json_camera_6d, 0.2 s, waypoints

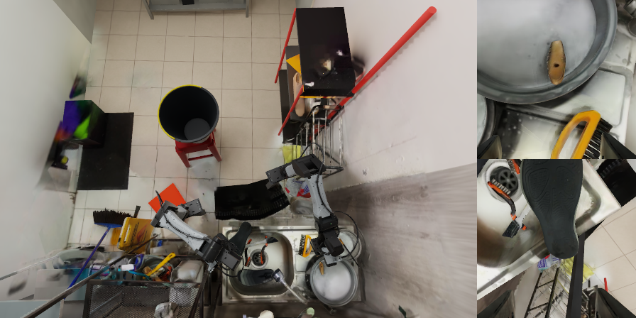R -47 387 1079, 21 25 94, -75 -58 32, 49. L 401 442 1142, 17 76 63, -96 26 -5, 60. Camera 1382, 0 -22 -98
{"right": {"position": [-0.047, 0.387, 1.079], "rotation": [-0.625, 0.778, -0.070, -0.753, -0.575, 0.320], "gripper": 0.049}, "left": {"position": [0.401, 0.442, 1.142], "rotation": [0.202, 0.597, -0.777, -0.964, 0.262, -0.049], "gripper": 0.060}}

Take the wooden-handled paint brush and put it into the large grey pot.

{"right": {"position": [-0.047, 0.387, 1.079], "rotation": [-0.625, 0.778, -0.070, -0.753, -0.576, 0.320], "gripper": 0.050}, "left": {"position": [0.397, 0.429, 1.131], "rotation": [0.191, 0.592, -0.783, -0.966, 0.255, -0.043], "gripper": 0.060}}
